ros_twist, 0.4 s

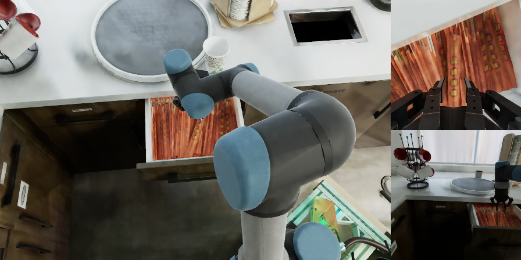R 534 -70 -41, -14 -12 -98, -84 -51 18, 29. Camera 124 278 918, 34 -29 -90, -65 -76 0

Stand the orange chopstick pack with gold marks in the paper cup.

twist: {linear: {x: 0.002, y: -0.007, z: -0.019}, angular: {x: 0.00, y: 0.00, z: 0.00}}
gripper: {position: 0.028}
